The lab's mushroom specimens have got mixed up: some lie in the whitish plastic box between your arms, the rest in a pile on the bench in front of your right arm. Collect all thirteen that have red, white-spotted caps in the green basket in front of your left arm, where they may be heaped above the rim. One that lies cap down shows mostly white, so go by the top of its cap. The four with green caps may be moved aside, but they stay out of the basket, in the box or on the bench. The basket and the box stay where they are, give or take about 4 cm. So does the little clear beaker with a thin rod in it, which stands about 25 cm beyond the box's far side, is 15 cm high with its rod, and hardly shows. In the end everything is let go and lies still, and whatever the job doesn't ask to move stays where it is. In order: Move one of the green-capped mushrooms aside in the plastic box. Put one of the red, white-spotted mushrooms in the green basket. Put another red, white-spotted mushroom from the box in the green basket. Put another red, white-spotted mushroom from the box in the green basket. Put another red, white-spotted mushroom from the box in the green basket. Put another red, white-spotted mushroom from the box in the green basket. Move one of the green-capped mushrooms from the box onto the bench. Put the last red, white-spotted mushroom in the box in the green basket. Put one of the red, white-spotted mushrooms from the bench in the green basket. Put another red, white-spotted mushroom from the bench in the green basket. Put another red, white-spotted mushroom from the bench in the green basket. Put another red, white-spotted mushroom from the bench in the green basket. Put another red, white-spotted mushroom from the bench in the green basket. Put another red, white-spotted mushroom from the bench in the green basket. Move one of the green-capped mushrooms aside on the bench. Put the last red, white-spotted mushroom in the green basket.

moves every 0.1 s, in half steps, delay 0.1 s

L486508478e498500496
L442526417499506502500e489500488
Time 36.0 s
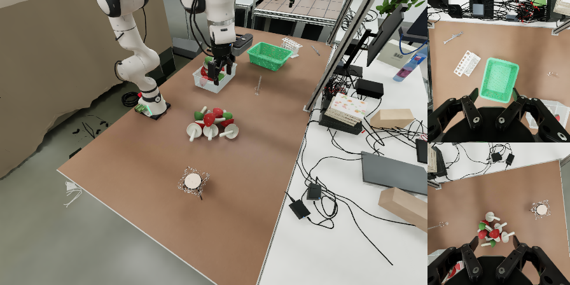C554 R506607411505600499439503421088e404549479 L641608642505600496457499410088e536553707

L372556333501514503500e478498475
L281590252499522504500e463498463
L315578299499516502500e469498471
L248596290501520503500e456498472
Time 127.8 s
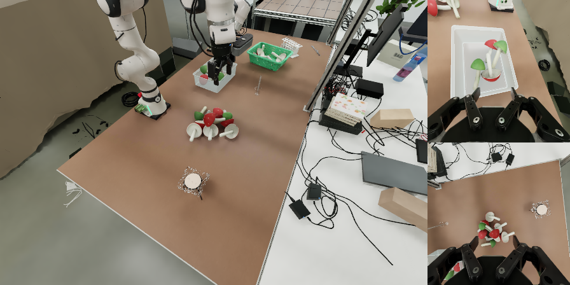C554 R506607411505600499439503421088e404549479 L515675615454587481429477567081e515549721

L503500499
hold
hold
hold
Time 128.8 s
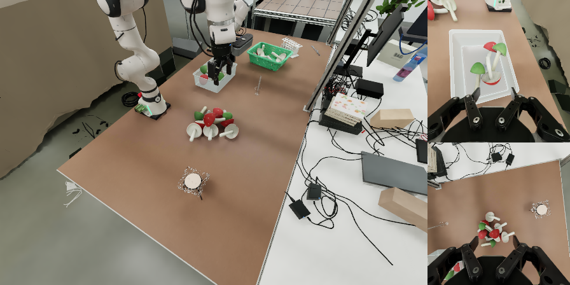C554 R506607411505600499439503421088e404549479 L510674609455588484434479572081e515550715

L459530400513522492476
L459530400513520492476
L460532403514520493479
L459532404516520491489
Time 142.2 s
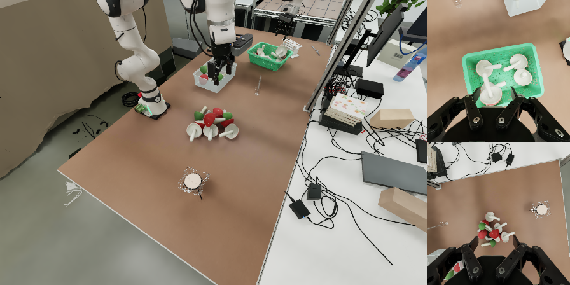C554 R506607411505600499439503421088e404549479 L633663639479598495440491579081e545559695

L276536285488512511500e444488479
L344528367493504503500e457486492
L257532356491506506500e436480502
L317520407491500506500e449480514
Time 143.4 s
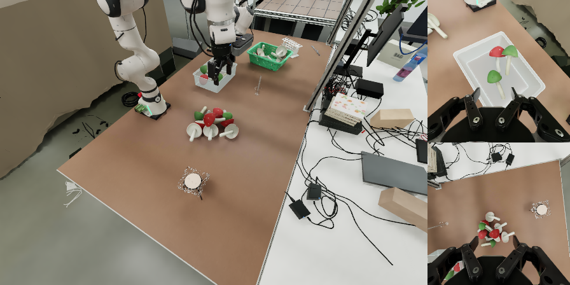C554 R506607411505600499439503421088e404549479 L509677585456590498463484592081e521556688

L383512548502494497500e467484541
L448506534499490494500
L497500522499488494500
L514496515497488493500
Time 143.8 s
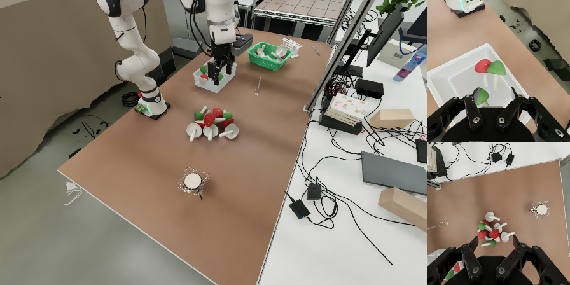C554 R506607411505600499439503421088e404549479 L492679589455589500465482592081e517555690

L515496513497490493500
L511498512497490493500
L508498513499492494500
L503498509
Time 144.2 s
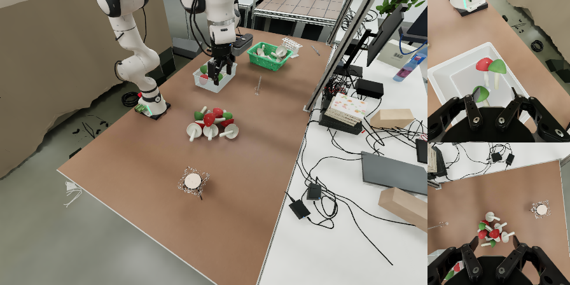C554 R506607411505600499439503421088e404549479 L494679590456590498461483591081e517554692

L501498506
hold
hold
L502504497
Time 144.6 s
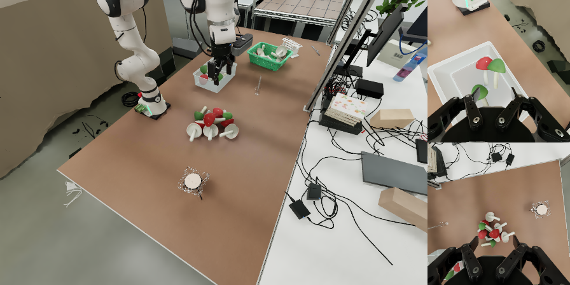C554 R506607411505600499439503421088e404549479 L494678591457590497459484590081e516553694

L502504497
L502504497
L501504498
L499504497
L499502497
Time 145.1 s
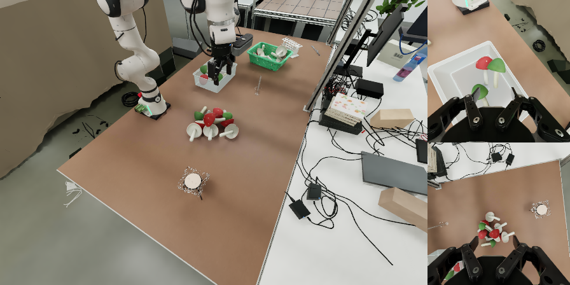C554 R506607411505600499439503421088e404549479 L494678591458590497460484590081e516553694

L499502497
L499502497
L497514498500502500468
L495526497500504500468
L488548492498508499472
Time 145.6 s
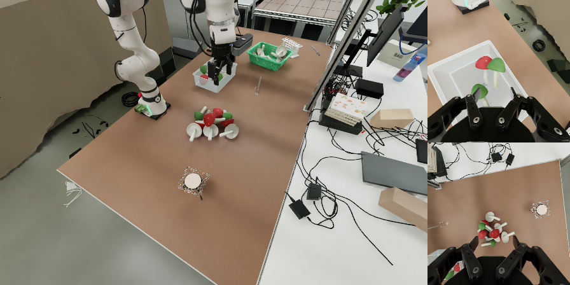C554 R506607411505600499439503421088e404549479 L494680592458591497460484590067e516554693

L485568490498512499482
L479580488497516498491
L476588486497518498500
L471584485498516499500
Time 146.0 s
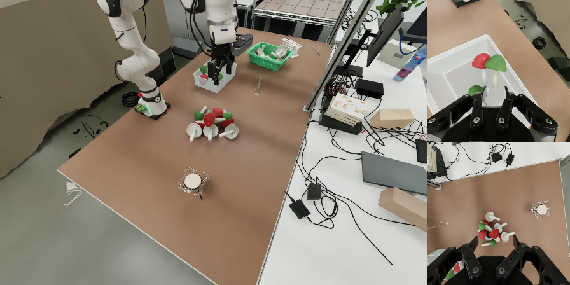C554 R506607411505600499439503421088e404549479 L492690592459591499463484591049e517556687

L470580484497512501500
L471568485496508502500
L473560486496506502500
L473552486495506504500
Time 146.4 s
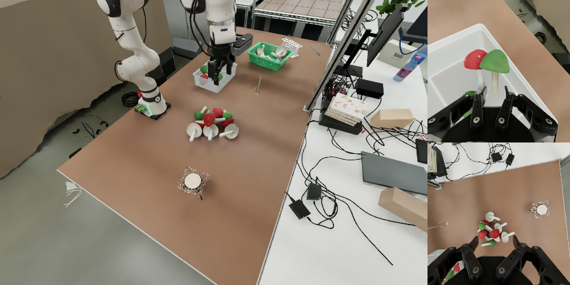C554 R506607411505600499439503421088e404549479 L488701591461592502466484592049e517560679

L471548485495504504500
L473544486495504504500
L473542486495504504500
L479530488495504504460
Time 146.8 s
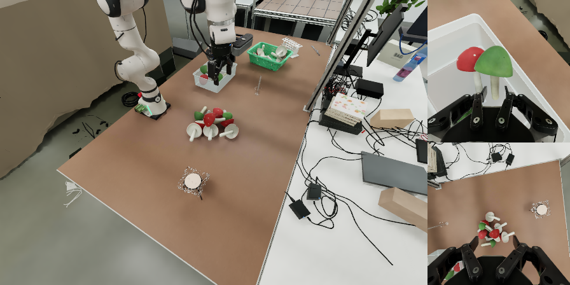C554 R506607411505600499439503421088e404549479 L485708591461592502466484593049e516563674

L486518488495502504460
L491506489495502504460
L493500488495502504464
L495498489495504504474
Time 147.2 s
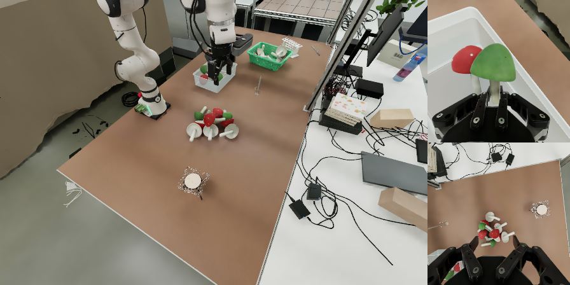C554 R506607411505600499439503421088e404549479 L484711591461592502466484593024e516565672

L494498491495504504477
L496476492498502503477
L498454496499502502477
L500424500
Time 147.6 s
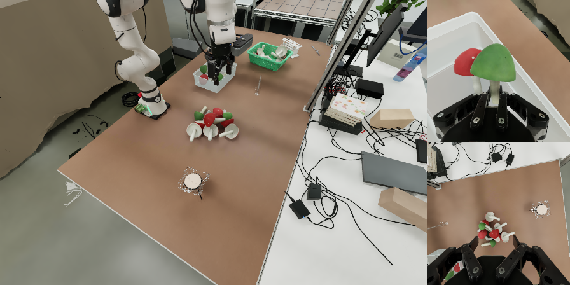C554 R506607411505600499439503421088e404549479 L483709589460591500467486593024e516564673

L501398506
L503370514
L506350519
L510360524507498497490
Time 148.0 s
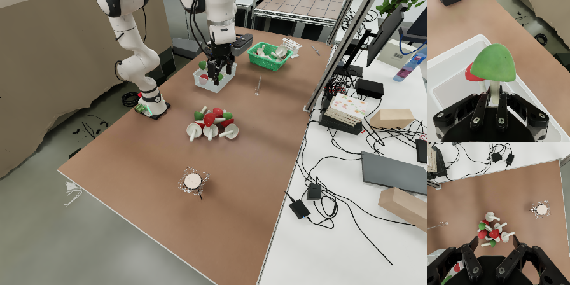C554 R506607411505600499439503421088e404549479 L482695586458591498469487594024e515560679

L511376527507498497490
L513420528508498496490
L513456528508498496490
L513484528508498496490
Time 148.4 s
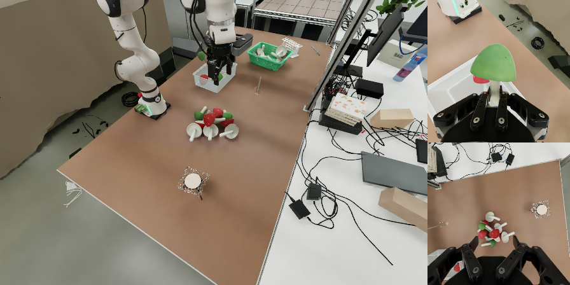C554 R506607411505600499439503421088e404549479 L482680586457590497469488594024e514556688

L514496526509498497490
L513498528511498495490
L514498526509498497490
L511496522508498496490
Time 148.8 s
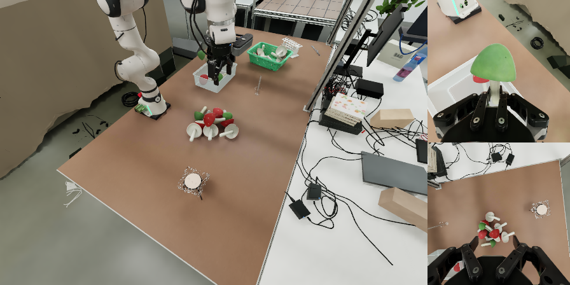C554 R506607411505600499439503421088e404549479 L483680588458591499469486594024e514555689

L507494514
L502494511
L500496507
L499498504
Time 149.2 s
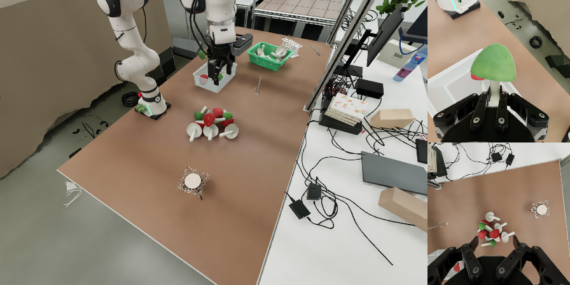C554 R506607411505600499439503421088e404549479 L483679590459591501468485593024e514555690

hold
hold
hold
hold
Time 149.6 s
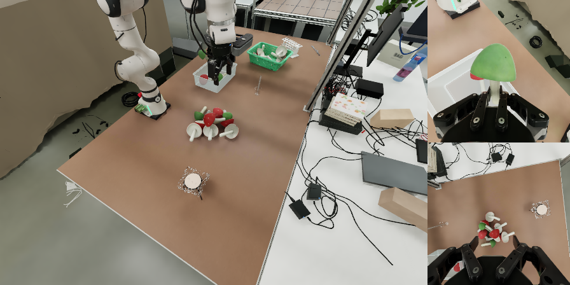C554 R506607411505600499439503421088e404549479 L484679590459591501468485593024e514554692

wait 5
L496484509
L494466520
L486464549
L482468573
L478480594
L474486603
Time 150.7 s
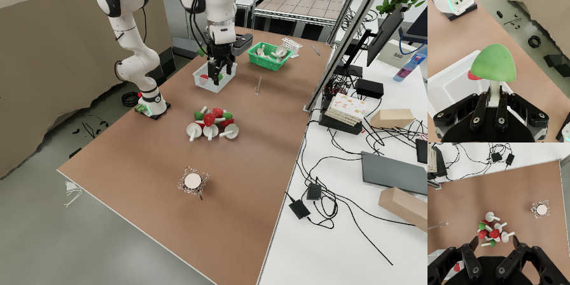C554 R506607411505600499439503421088e404549479 L482675597460592502469485594024e513552698

L470490605
L471492603
L470492601
L473494597496496502490
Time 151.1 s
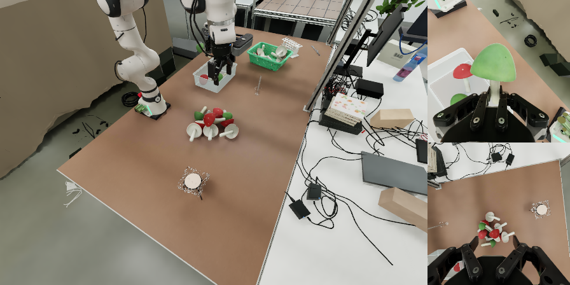C554 R506607411505600499439503421088e404549479 L478675612460591504470483594024e511550710

L474494596494496501490
L474494596494496501490
L475494594493496500490
L473494593493494500490
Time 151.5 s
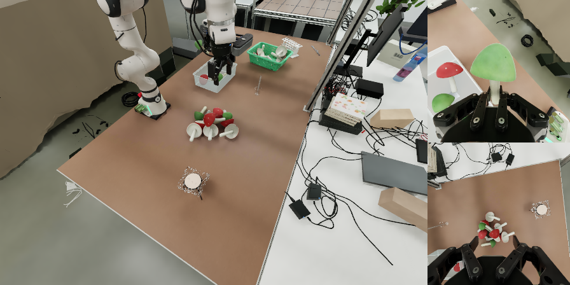C554 R506607411505600499439503421088e404549479 L474675626459591504470482594024e510550723

L474502591493494500490
L475508590493494500490
L480528579494494498490
L483546568494494498490
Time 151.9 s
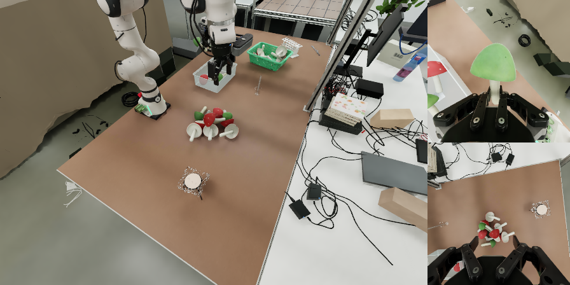C554 R506607411505600499439503421088e404549479 L470676640459591505470482594024e510551735

L489568545494494498490
L494582527494494498490
L498592511493498500490
L499600497493500500490
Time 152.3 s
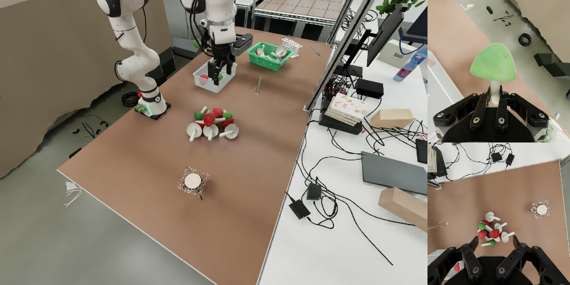C554 R506607411505600499439503421088e404549479 L469686647459591502467483593024e510551736

L498604492
L498606489
L498594489
L494582484
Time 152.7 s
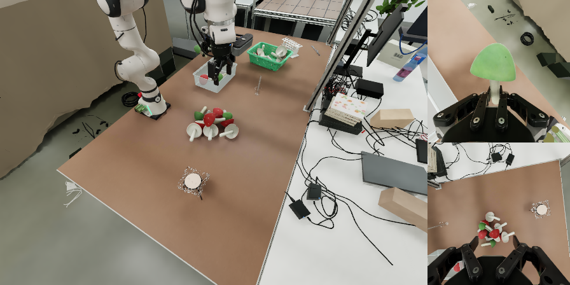C554 R506607411505600499439503421088e404549479 L470699649458591501467484593024e509550723

L492570480
L490562479
L492548480497502498519
L492534483497502498519
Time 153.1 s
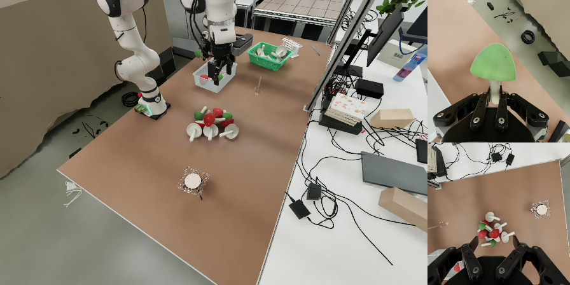C554 R506607411505600499439503421088e404549479 L469707649458591502467483593024e507550711

L492520483497502498519
L494512484494502498510
L506486485494502498500
L515464486494502498500
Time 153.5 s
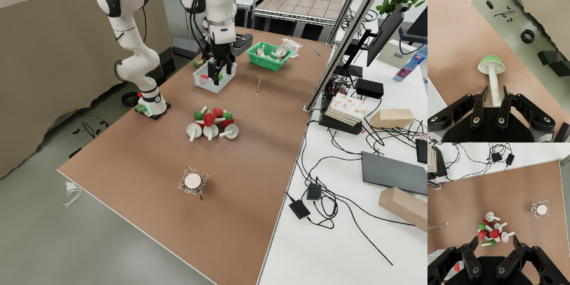C554 R506607411505600499439503421088e404549479 L469709648458591502467483593042e506551708

L518430488
L522398493
L518364498
L521342502
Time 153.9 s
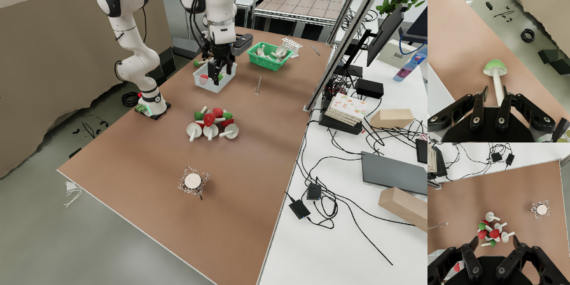C554 R506607411505600499439503421088e404549479 L470699644459591502470484594042e508550718

L526358479498494499538
L534384458497492498538e493516606
L537428438498490496535e487506530
L536458423499492497525
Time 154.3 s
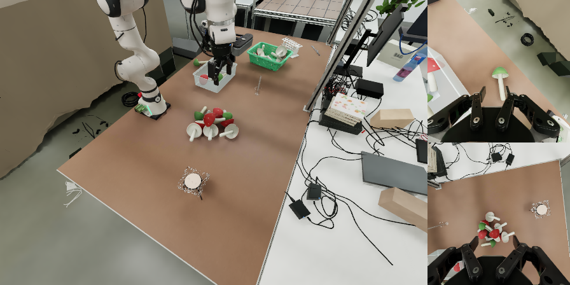C554 R506607411505600499439503421088e404549479 L473680638459591498468488594064e510551734

L530480414502494497516
L524492408504496498507
L523498402504496498500
L524502398504494498500
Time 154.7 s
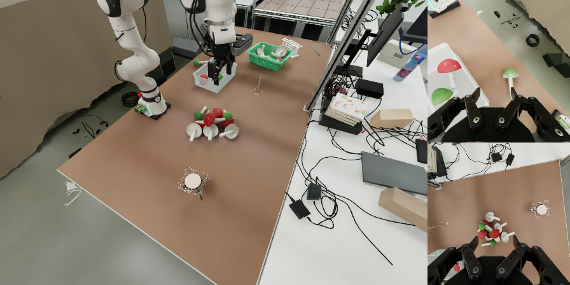C554 R506607411505600499439503421088e404549479 L477676627460592495466491594080e509550730

L526504394501494498500
L528506391501494498500
L529508389499494497500
L530510388499494497500
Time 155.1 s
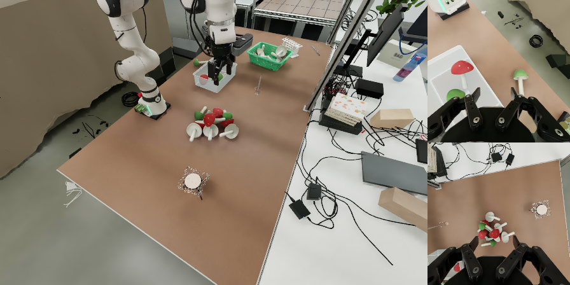C554 R506607411505600499439503421088e404549479 L480675613461592493465492593080e510550717

L530512388499494497500
L530514388499494497500
L532514386499492497500
L530516392499492497500
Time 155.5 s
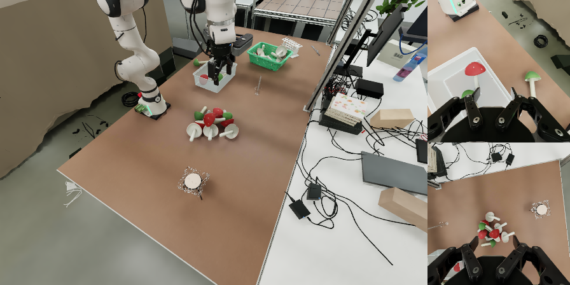C554 R506607411505600499439503421088e404549479 L484676599462592491463494593080e512551706

L524514415501494498500
L522514425501494498500
L521512434
L520510439499494497500
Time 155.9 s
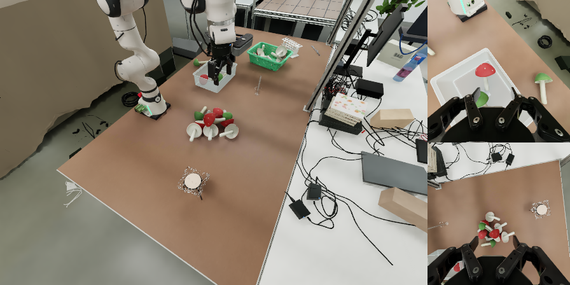C554 R506607411505600499439503421088e404549479 L486677589462592490462494592080e514553697

L520508446
L518508456
L517508461
L516508465
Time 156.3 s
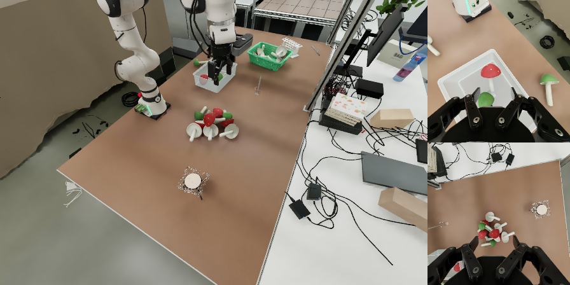C554 R506607411505600499439503421088e404549479 L488677584463592489461495592080e514554692

L516508465
L515508467
L515508467499496497500
L515506471
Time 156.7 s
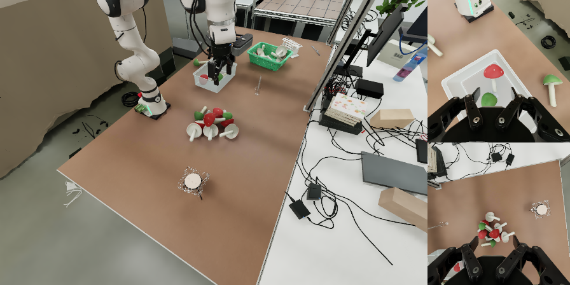C554 R506607411505600499439503421088e404549479 L488678580463592489461495592080e515555690

L515506478
L514506483
L513506487
L513506487
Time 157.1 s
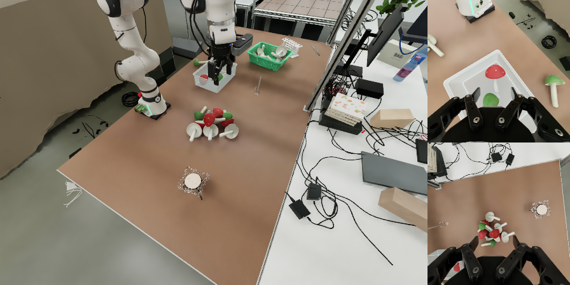C554 R506607411505600499439503421088e404549479 L488678579463592489461496592080e515555689

L513506487
L510504490
L506504492
L501502496
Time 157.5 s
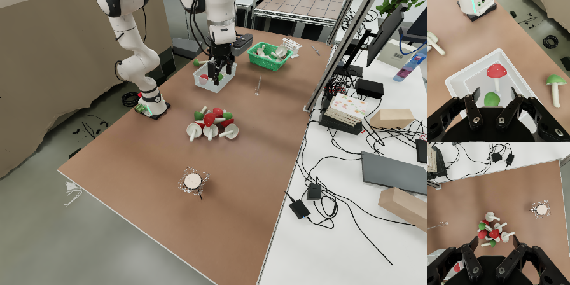C554 R506607411505600499439503421088e404549479 L490678578464593488460496591080e516556688

hold
hold
hold
hold
R502516504501492503493 L497516501501500498476
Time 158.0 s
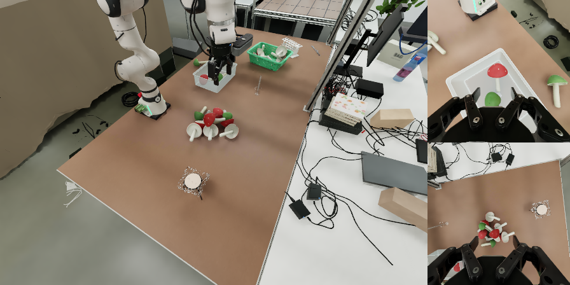C554 R506607411505600499439503421088e404549479 L490679578464593488459496591080e516556687

R507530507498484506492 L496532499501500496476
R513558513498468511494 L491558499502500494480
R518578517497456515500 L486580500502502489489
R522592517496450517500 L483596500503502488500
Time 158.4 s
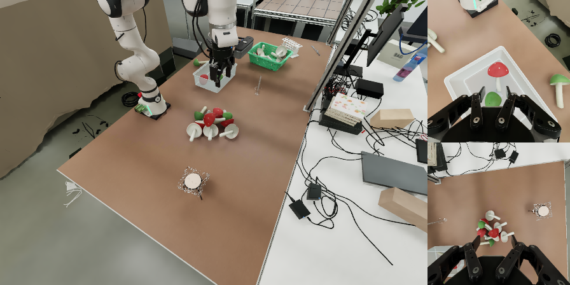C554 R506612413502600500448501415080e405550478 L490684577467594489459496591056e516558684

R523596516494446515500 L480602501503502488500
R522596515494446515500 L478600500502502489500
R522594515494446515500 L478598497502502494500
R519592515494446515500 L480586494
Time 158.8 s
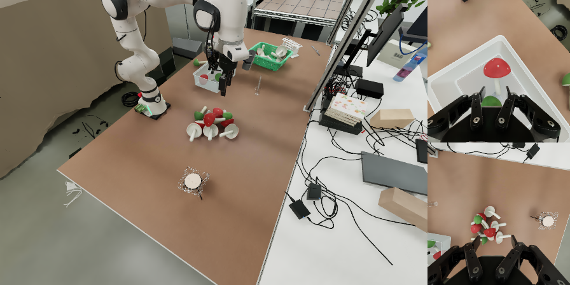C554 R510627416493600499471497404080e410551476 L487699577472596490460497592056e515562675

R522592515494444515500 L482574490
R520592513494444515500 L483564489
R522594515494444515500 L483560489
R522594515494446515500 L482556490
